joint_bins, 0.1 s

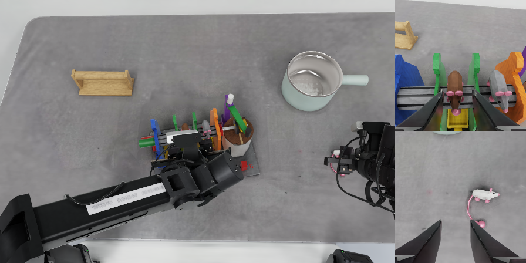R joints -12 58 48 -46 -12 -6, 263 -331 140, 50 5 -86, -3 -100 -7, 27. L joints -64 93 67 -36 -55 -59, 293 49 179, 85 15 -51, 18 -98 0, 26. Camera -1 2 866, 41 4 -91, 2 -100 -3

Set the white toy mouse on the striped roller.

130 132 123 135 131 130 78 129 129 135 115 133 119 71
